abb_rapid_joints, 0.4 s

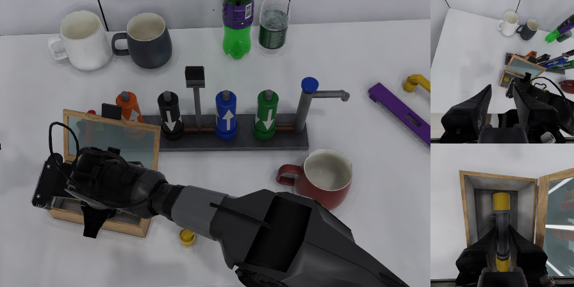R joints 67 149 -125 -12 54 -10, 275 198 23, 27 21 -94, 95 -19 24, 21. L joints 7 57 -50 -10 57 0, 247 307 248, 49 -8 -87, 15 -97 17, 41. Camera -23 -13 719, 50 3 -86, 2 -100 -2
T_ROB_R: MoveAbsJ [66.6,148.8,-124.8,-12.3,53.8,-10.2], vmax, fine, tool0;
T_ROB_R: g_MoveTo 20.9;
T_ROB_L: MoveAbsJ [6.7,57.0,-49.9,-9.9,57.0,-0.1], vmax, fine, tool0;
T_ROB_L: g_MoveTo 41.5;

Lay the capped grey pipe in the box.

T_ROB_R: g_MoveTo 34.4;
T_ROB_L: g_MoveTo 42.8;
